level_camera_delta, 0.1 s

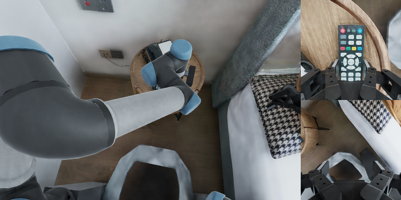R 367 433 141, 0 100 1, 70 1 -72, 85. L 106 738 398, -1 100 0, -26 -1 -97, 45. Camera 1343, 0 91 41, 100 0 0

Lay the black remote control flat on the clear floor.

R500500500 L501495501500500500460
